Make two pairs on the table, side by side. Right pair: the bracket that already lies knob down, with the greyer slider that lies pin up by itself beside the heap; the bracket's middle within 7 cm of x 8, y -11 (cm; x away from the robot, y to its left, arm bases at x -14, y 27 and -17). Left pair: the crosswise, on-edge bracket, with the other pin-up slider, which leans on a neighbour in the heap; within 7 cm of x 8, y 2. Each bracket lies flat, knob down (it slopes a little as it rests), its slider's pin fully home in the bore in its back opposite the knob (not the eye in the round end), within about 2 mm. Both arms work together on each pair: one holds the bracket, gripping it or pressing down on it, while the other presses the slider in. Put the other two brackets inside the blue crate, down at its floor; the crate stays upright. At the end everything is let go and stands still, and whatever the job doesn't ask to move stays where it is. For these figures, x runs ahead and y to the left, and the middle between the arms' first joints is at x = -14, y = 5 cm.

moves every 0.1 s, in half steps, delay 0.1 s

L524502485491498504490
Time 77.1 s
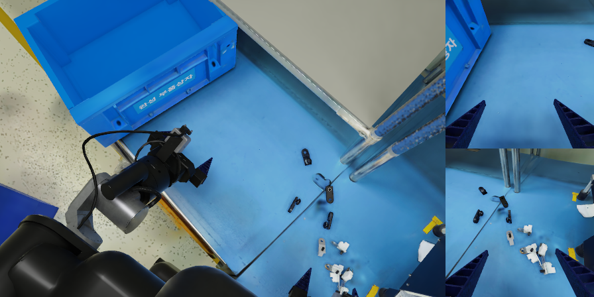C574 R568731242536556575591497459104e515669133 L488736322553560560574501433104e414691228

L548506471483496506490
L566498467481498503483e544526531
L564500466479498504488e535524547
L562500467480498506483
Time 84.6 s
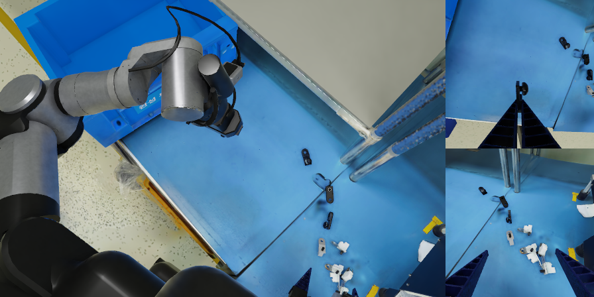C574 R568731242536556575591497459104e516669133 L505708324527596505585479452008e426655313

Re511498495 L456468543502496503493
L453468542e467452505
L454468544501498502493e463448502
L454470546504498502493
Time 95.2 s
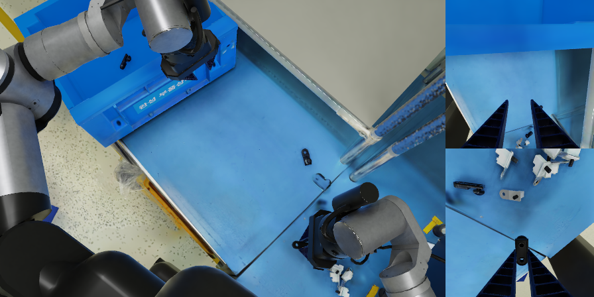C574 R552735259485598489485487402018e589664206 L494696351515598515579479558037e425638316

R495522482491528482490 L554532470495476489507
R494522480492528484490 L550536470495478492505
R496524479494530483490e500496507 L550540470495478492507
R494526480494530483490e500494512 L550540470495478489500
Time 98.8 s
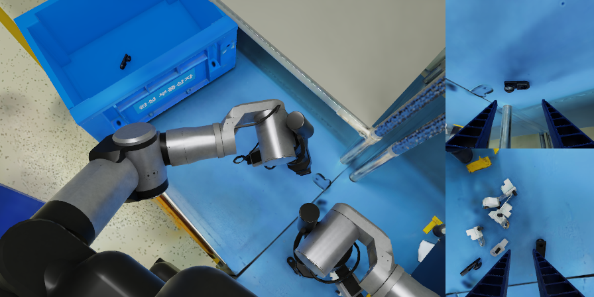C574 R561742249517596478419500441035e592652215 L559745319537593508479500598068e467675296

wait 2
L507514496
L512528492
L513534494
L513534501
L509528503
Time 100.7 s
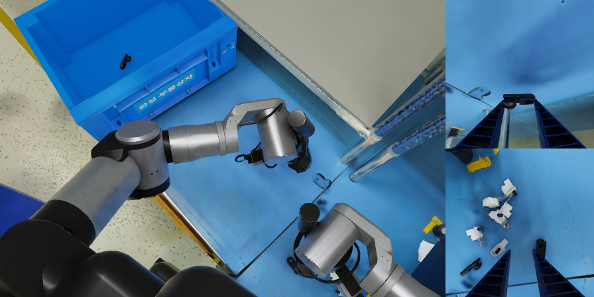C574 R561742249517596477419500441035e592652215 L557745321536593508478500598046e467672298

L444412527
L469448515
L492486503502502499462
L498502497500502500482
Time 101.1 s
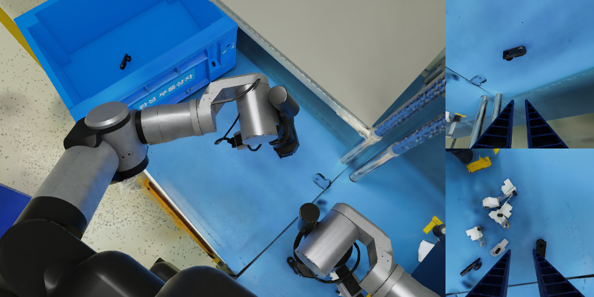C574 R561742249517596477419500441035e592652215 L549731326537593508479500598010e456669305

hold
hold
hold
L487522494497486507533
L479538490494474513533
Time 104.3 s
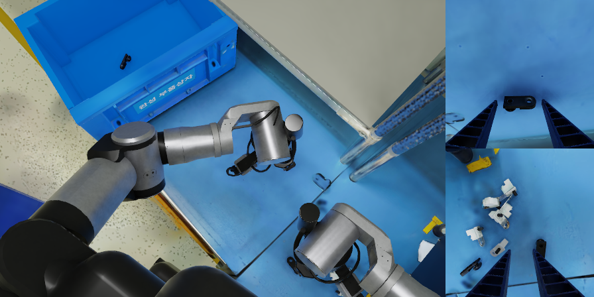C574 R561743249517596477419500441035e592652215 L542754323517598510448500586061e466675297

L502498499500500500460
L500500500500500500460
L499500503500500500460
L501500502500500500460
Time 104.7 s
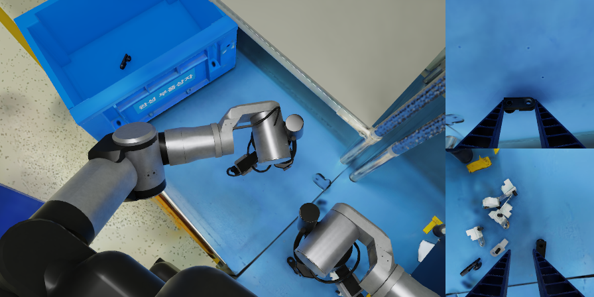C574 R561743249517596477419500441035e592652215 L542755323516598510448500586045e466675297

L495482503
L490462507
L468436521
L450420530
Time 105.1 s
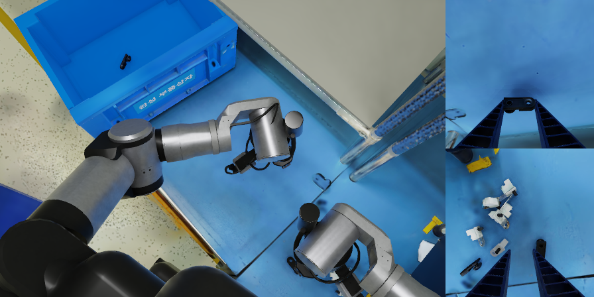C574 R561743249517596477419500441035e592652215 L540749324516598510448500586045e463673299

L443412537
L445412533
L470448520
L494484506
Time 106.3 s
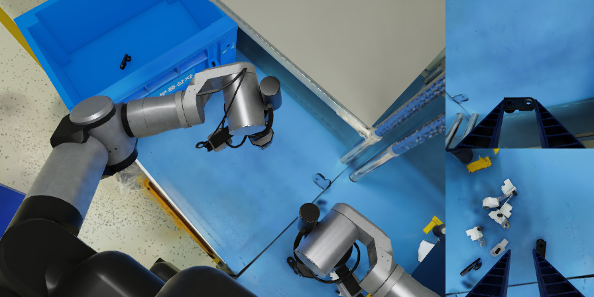C574 R561743249517596477419500441035e592652215 L526730331514599508455499589045e450667308

L455448527503532508490
L452450529504532509490
L454450528503532508490
L454452528503532508490e467446523
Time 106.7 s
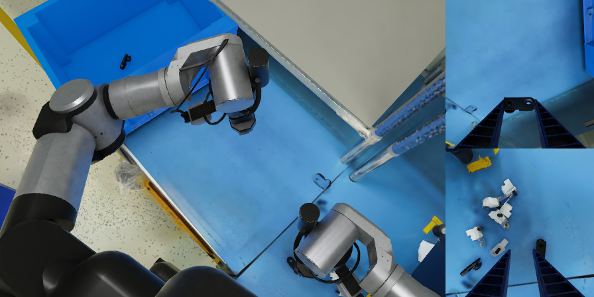C574 R561743249517596477419500441035e592652215 L516719335509599507480495598045e445659313

L450452530503532508490e466442522
L450454530503532508490
Re500490507 L448456526502532506490
Re500490507 L449454528502532506490
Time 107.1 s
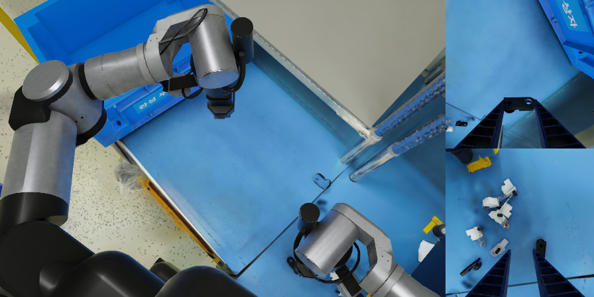C574 R561743249517596477419500441035e592652215 L507711340505600505502494600045e439650316

R504500500 L449454531502532506490e470444510
L449458531500532507490e469442508
L443460534502532506490
L445462529500534504490
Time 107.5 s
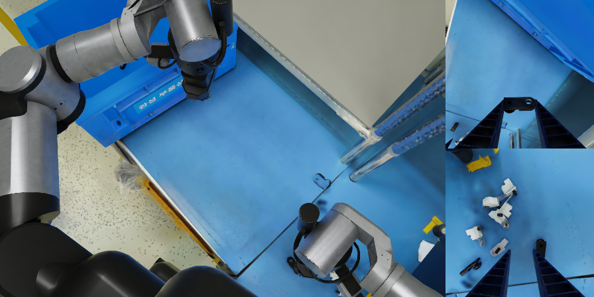C574 R561743249516596478419500441035e592651216 L495701346502600504532495595045e432640318

L443462530500532504490
L444466531500532504490e475456497
L442468532500534504490e473454496
L436472534500534504490
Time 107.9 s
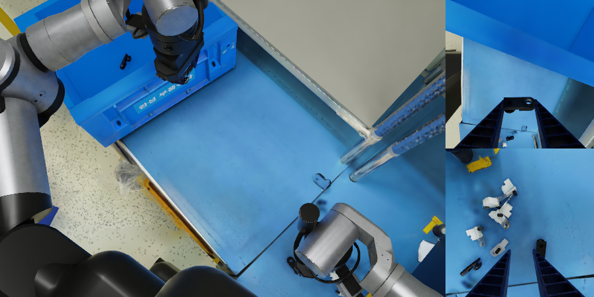C574 R561743249517596478419500441035e592651216 L485695350500600503554497584045e427633317

L438476533499534506490
L436484534500534504490
L438490533499536503490
L435500532498536501490e476478492
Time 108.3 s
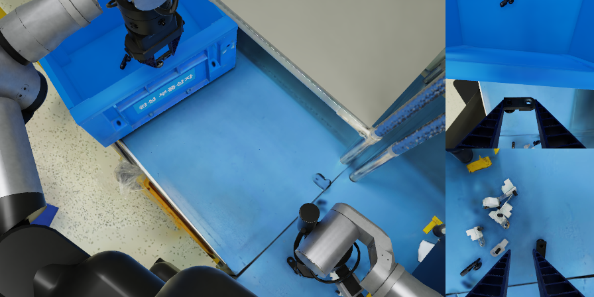C574 R561743249517596478419500441035e592651216 L472690357498600504575499566045e423628316

L435508532498534501490e476478492
R509500518510508505500 L432514535502534503490
R518500536524518511500 L437520531501534502490
R522498538528520510500 L436528527500534500490
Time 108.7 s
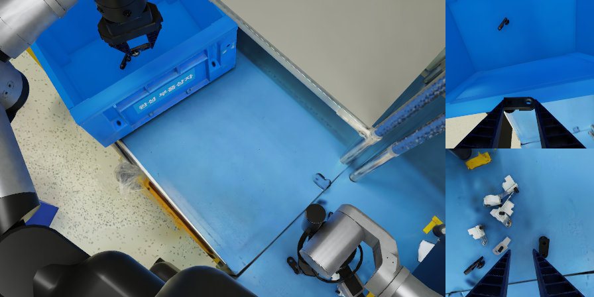C574 R562743250514597480418500443035e593650214 L459691363498600504591500541045e418625315

R519498533528520510500 L436534527500534500490
R514500529528520513500 L441540524503532501490
R514500525526520511500 L446546520504530500490
R512498518528520510500 L450552515503528498490
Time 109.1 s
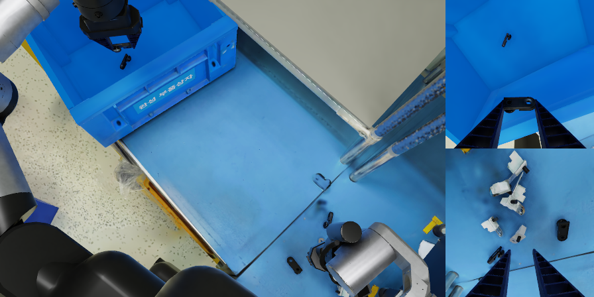C574 R567743259504600502409504459035e598648201 L446699369500600505599500511045e413627313

R510498515529520512500 L454556513503526498490
R508500509526518511500 L459560510504524500490
R504500507526518511500 L464562507504522500490
R504498507526520511500 L469564503504520500490
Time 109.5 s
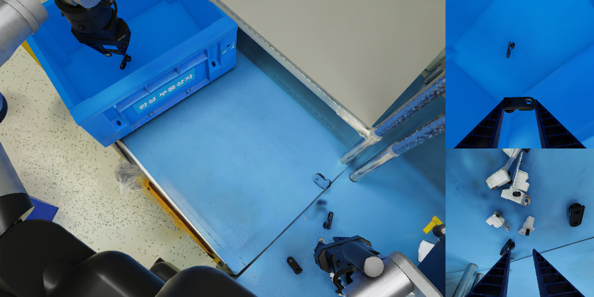C574 R569743262497597523404504474035e599647188 L438712372503600508599498490045e409631311

R505500504526522511500 L469566503506518501490
R505500508527524509496 L475568502506516501490
R503502508523524506500 L478570500506514501490
R501500513522526505500 L479570501503512501490
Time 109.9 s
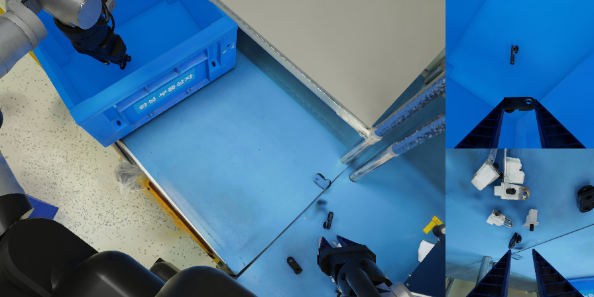C574 R571743264497590543400501492033e597649176 L433725373505599512597498477045e407636310

R501500516522528505500e467558452 L481572500503510501490
R499502517518526502500e458570458 L485566503503506501490
R503504515512524500500 L486554500501506502490
R500500514509520499500 L491542501
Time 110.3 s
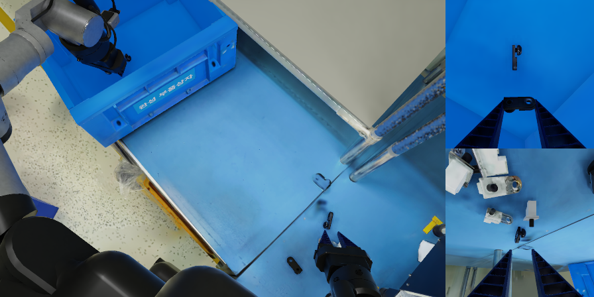C574 R572743267506583555401499511032e591660168 L431739373506599514595499469045e408642309

R498498508506510501500e465542480 L491524501
R499502510504508500500e461546480 L494520502
R508506512506512498500 L495522503501502502490
R503508512504510500500 L497524499
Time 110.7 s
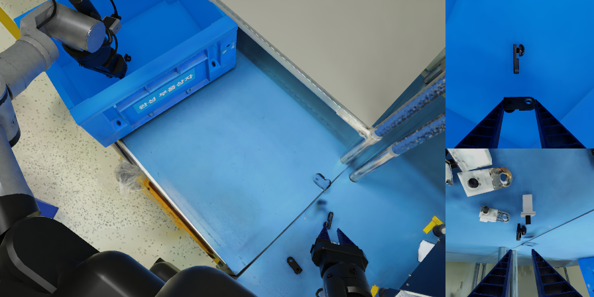C574 R572743269511581558402499519032e585668165 L430744373506599514595499469045e409646309

R504506509502508499500 L496518500
R503502508502506499500e466534491 L496514500
R504502507503504498500e462534489 L496512500
R505504504503506501500 L496512500
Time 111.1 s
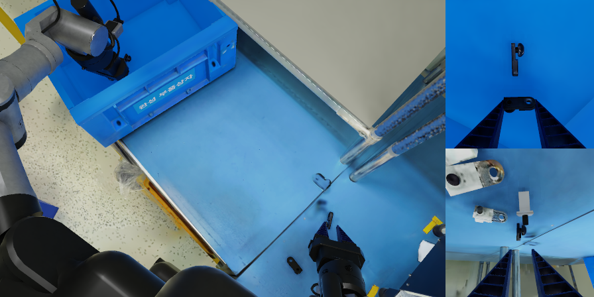C574 R573745272515579559403500525032e579675164 L430748373506599514595499468045e411648310

R504504507502506499500 L497512502
R503502508502506499500 L497512502
R502502503 L497508502
Re482512495 L497504502
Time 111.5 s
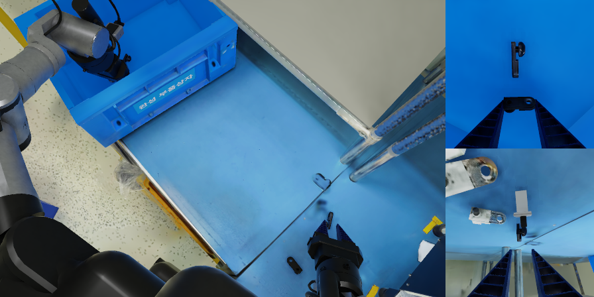C574 R573745273517579560404500528032e576678164 L429751373505599514595499468045e412650310

Re484512494
hold
hold
hold
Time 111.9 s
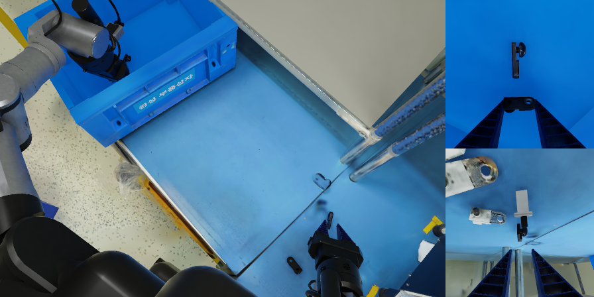C574 R573745273517578560404500528032e574679163 L429751373505599514595499468045e412650310

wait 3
R504512507502498499500 L500498500502500499522
R509524513502496499500 L500498500502500499522
R508530516 L498494501501500502518
R506528520 L499494503
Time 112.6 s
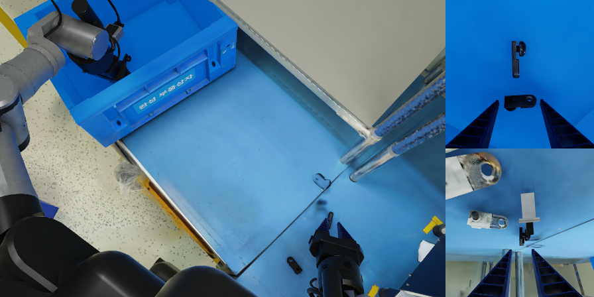C574 R575749275517578560404500527032e573680165 L429751373505599514595500468065e412650309

R503522519 L501482502
R503516515 L499472503
R501508509500500500469 L502450503499498498500
R499502503500500500469 L507434503499496498500
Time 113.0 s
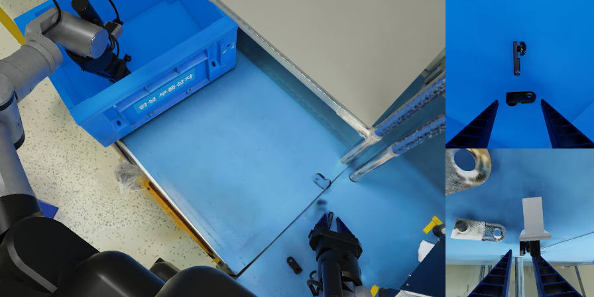C574 R576753278517578560404500527024e573682168 L429747372505599514595500468066e410647309

R499500503500498500484 L510426505499494498500
R498502501500498500494 L514430500499492498500
R498500501500500500494e493504500 L516430502499490498500
R498500501500500500494 L516430499497490499500
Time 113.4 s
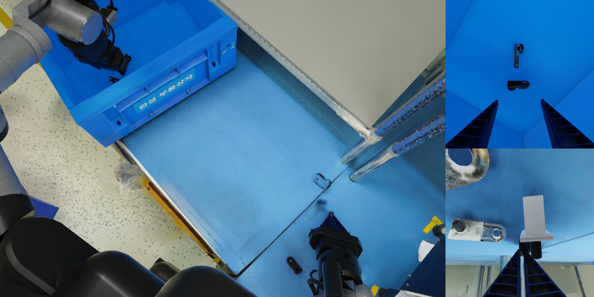C574 R576753278517578560404500527007e573682168 L430733372504599513596499473066e407639309

R494484499 L522426500497486499500
R492466498 L524424501494484499500
R479450497 L531418499494480499500
R465444494 L535412499496472500500
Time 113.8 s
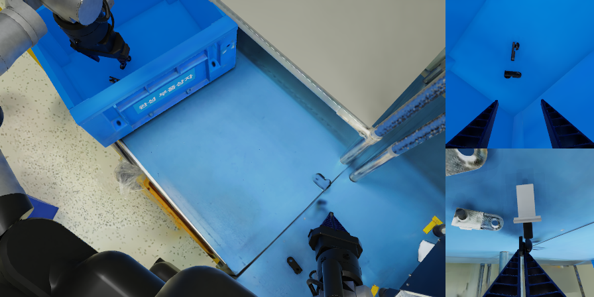C574 R574749278517578560404500527007e572682168 L434719371503600509599499485066e408633310

R458444494 L543412496496470500500
R461444494e481512493 L548416493496468500500
R476466499e483510496 L533452495498482501500
R491488501 L513484501e504506502
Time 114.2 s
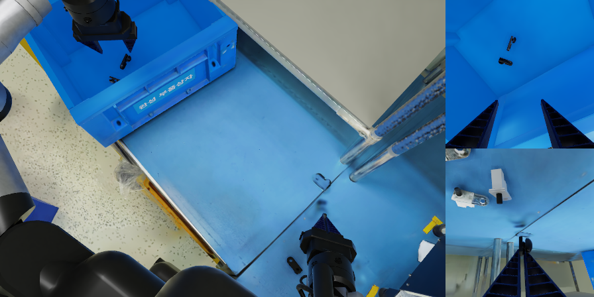C574 R567738276517578560404500527007e571683166 L442703370500600506600500507066e412628312

Le500510500
hold
hold
hold
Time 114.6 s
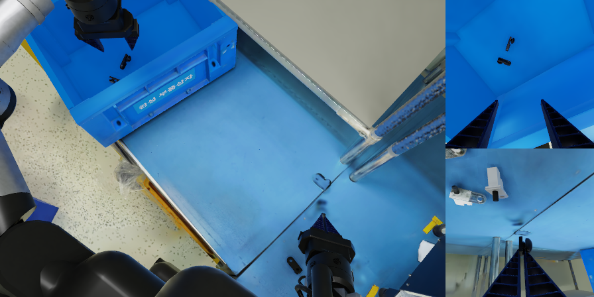C574 R566738276517578560404500527007e570683165 L443702370500600506600500507066e412629313

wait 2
R474502500502488489494
R447504499506478480494
R433508496504474481494
R439508494504472481494
R450508497506470484494
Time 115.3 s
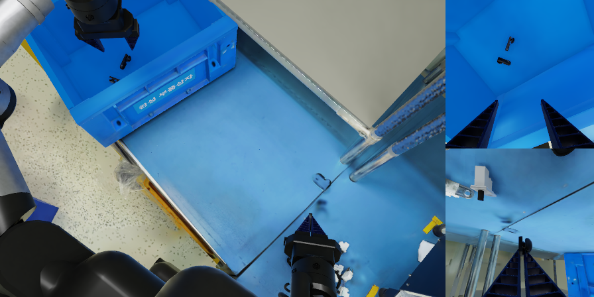C574 R557738276518573566402513512007e567684163 L443702370500600506600500507066e412629313

R457510492505468485494
R471510492505468485494e507486481
R474510493506468487494e514482484
R480512491504470488494
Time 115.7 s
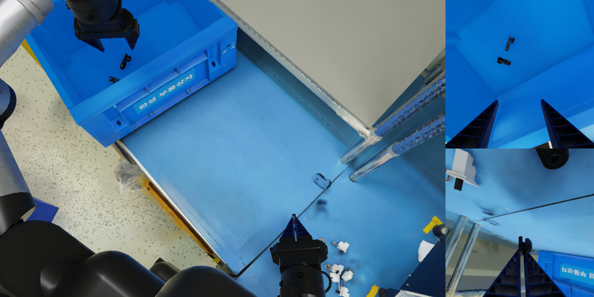C574 R549739275509568573404524489007e568682160 L443702370500600506600500507066e412629313

R476514492502468484494
R471514495501468483494
R467516493501468483494
R464516492500470481494e509498511
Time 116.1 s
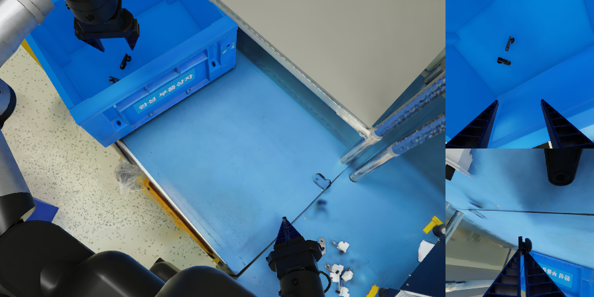C574 R543742274499566575412535468007e574678161 L443702370500600506600500507066e412629313

R463518491496472479494e504504514
R457518492496472479494
R457520492496472479494
R457530489494472480494
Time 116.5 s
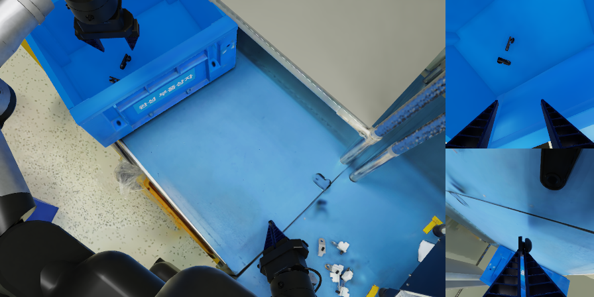C574 R536745272494568573425546452007e575678163 L443702370500600506600500507066e412629313

R457536489495472482494
R472534494497482488494
R487528499498492494494
R494514499499498498514 L515478483494494494500
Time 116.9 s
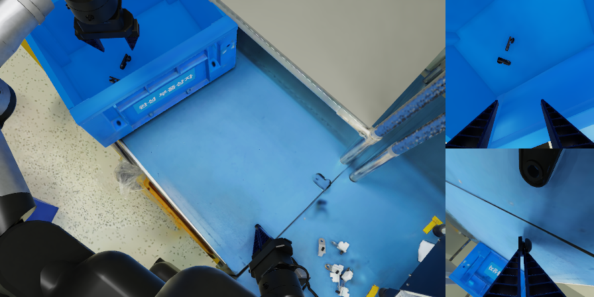C574 R528752270490571570442553438007e576680169 L443702370500600506600500507066e412629313

R495504496500500500513 L530458469491488489500e495474496
R494498494500500500509 L539454465490488488496e494472494
R490494492 L538464459489488490500
R489496490488500510500 L543474453487490491494
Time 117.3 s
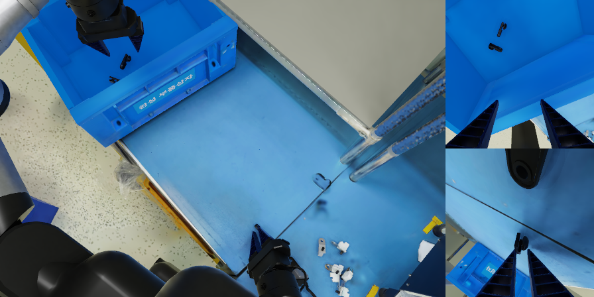C574 R527752269490571570442553438019e576680169 L449695363506600498599494516064e412625312

R487500487477498520500 L545478452487492491500
R492496495478498521500e539476539 L548488452487494494500
R491498494476498522500e534476538 L547492451488494496500
R495496496484500513500 L552498447485494495495
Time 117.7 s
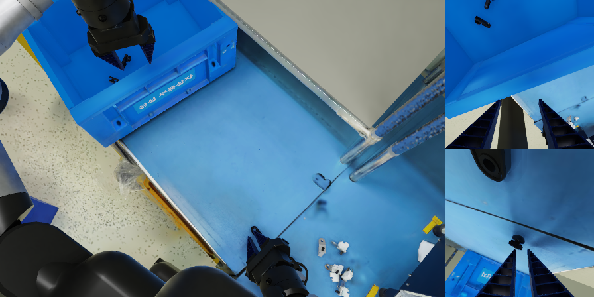C574 R524753266478579557436532431019e581677174 L459691353511599489597491524059e412625312

R498496497493500504500 L550502449486496497495
R491492489 L550506449484496498494
R493484493 L550506449484496498500
R494470494 L550508449484496498500
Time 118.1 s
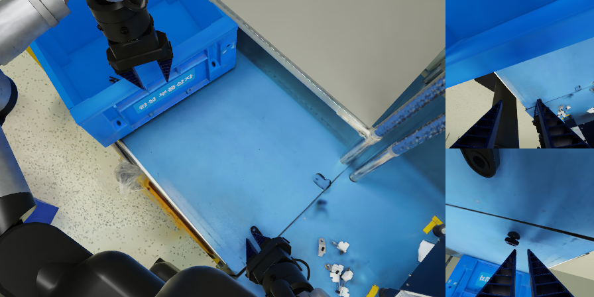C574 R523751265475581553434526429019e584674177 L469692342514597479595493529053e414626313

R499460498 L549508447483496499500
R517460494498490489500 L547510448483494499495e522504508
R536462486494480480500 L548510450483494499495e519502507
R543472482493476474500 L550512451483494499494
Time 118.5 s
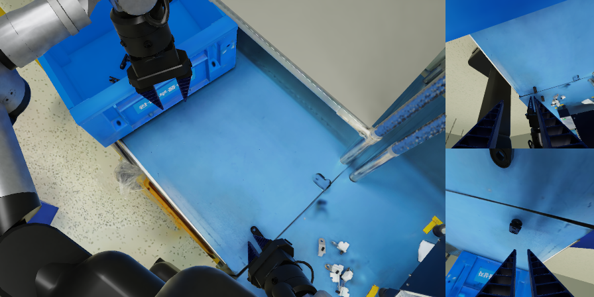C574 R525744263476584550439527425019e588670178 L479693331516593468594496535049e418629315

R545482481493476471500e525466520 L551512450482494498500
R545488478492476472500e520470516 L548512450482492498500
R546488480491476475500 L548514450480492499500
R549490480493474474500 L548514450478494500495
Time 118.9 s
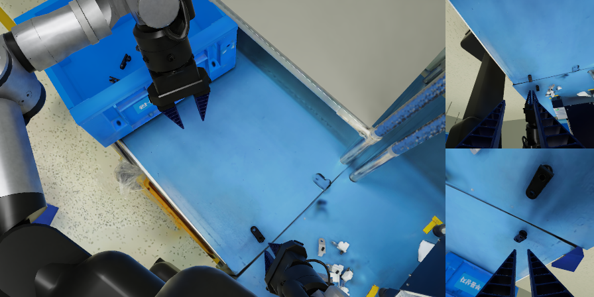C574 R534740258486590540460532414019e593661182 L490696321519588457591500540044e423632316

R550494477492474472500 L550514451480492499495
R550498477491474475500 L548516452480492499494
R551498479491474475500 L547516451478492500500
R555502479491474475500 L548516450477492498500
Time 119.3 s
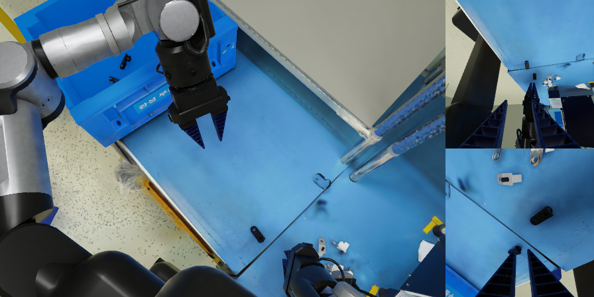C574 R543739254495594534481532407019e597655185 L499698312522582446590505544038e428637317

R554502480492474477500e506484498 L547518451477492498500
R554504480491474475500e503490501 L547520451476490499495
R547502481489474476500 L548520452476490499495
R544500483489474476500 L545520452476490499500
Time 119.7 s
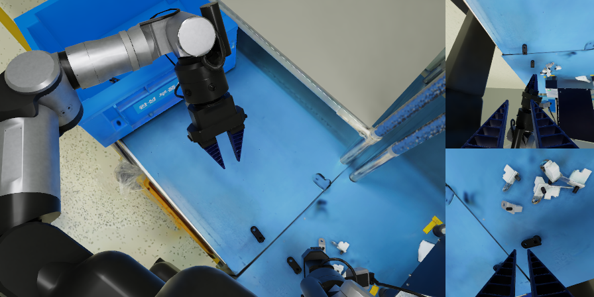C574 R555740248508596527509526404019e598650187 L510702300527570434586513549034e434645317

R543500486489474476500 L545520452474490500500
R539500487489474476500 L545522452474490500500
R535498487489474476500 L547522451473490499500
R530500490490476478500 L541522457476492499500
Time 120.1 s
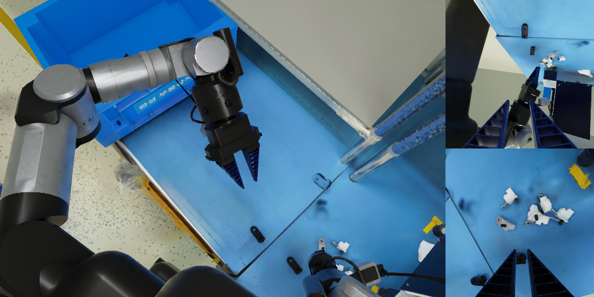C574 R563740246519596522528517406019e599649190 L519705291532558425583521552032e440653315

R523500492493480481500 L534520464480494499500
R519500493493484485500 L528516473484494498500
R509500496495490492500 L516510485490496499500
R509504499497492492500e497510499 L513506487493498500500
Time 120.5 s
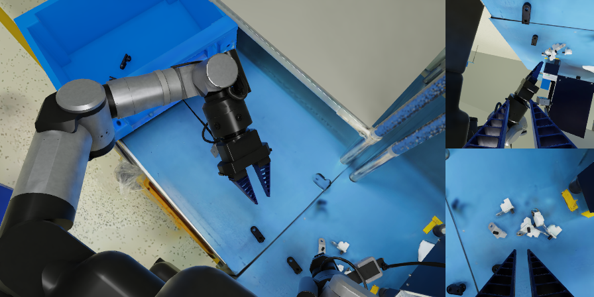C574 R569740244529594520544506410019e599649193 L526709283536545419581528552032e445661312

R513506499497492492500e496512498 L514506484490498499500
R512508497497494495500 L514508484490496499500
R512506500497494495500 L510508489493496500500
R508506497497494495500 L511506491
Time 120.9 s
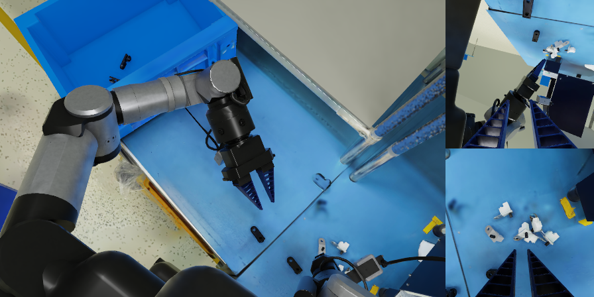C574 R571741243532593520549501413019e598650193 L529711280538540417580531552032e447664310

R507504500498496497500 L511504491494498499500
R507502500498496497500 L509504492
R507502500500496496500 L507504493496500500500
R506504498500496496500 L507504493494500499500
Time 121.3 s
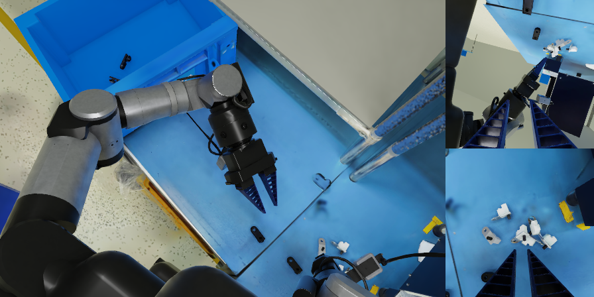C574 R573741243534592520552499414019e598651194 L531711278539537416579532551032e449665309

R503504498 L506502494
hold
hold
hold
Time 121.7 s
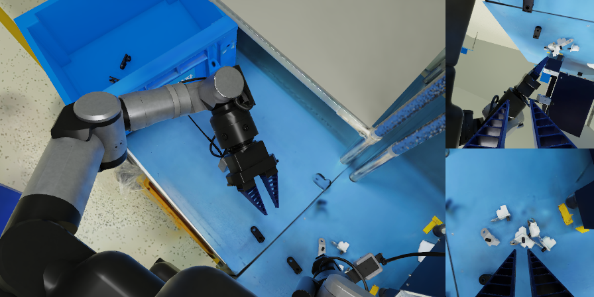C574 R573742243535591520553498415019e598651194 L531712277539535415580533551032e450666308

hold
R506514498498498497500
R511526498500498493500
R511528498
R509526499
R507518503
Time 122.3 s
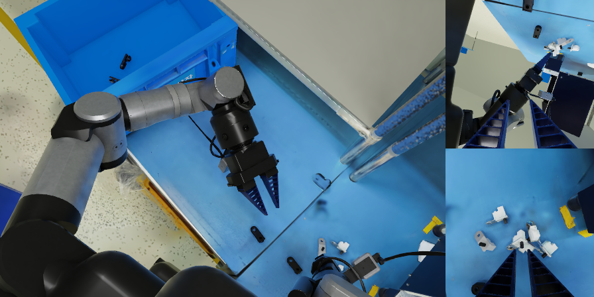C574 R575746243538590520554497416019e597654194 L532712277539535415580533551032e450666308

R506512501
R503510501
R504508502
R500504500498500501481
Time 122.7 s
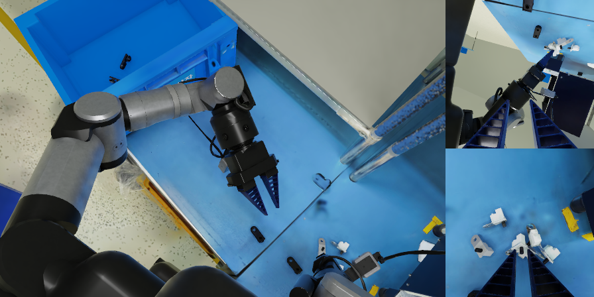C574 R576749244538590520554497416019e597655194 L532712277539535415580533551032e450666308

R500502500500500500481
R499500503500500500494
hold
hold
